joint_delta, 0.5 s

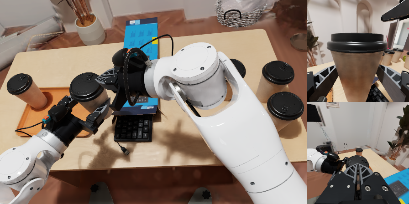R joints -58 -45 63 -110 42 38 46, 434 -12 310, 26 91 -34, 96 -27 0, 3. L joints 96 -60 -62 -125 -26 20 14, 456 39 214, 89 -43 -14, -43 -90 -1, 75. Camera 138 -210 703, 51 15 -84, 7 -99 -13

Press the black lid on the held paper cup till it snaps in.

R528452465523479511477499 L510415543503569527628490
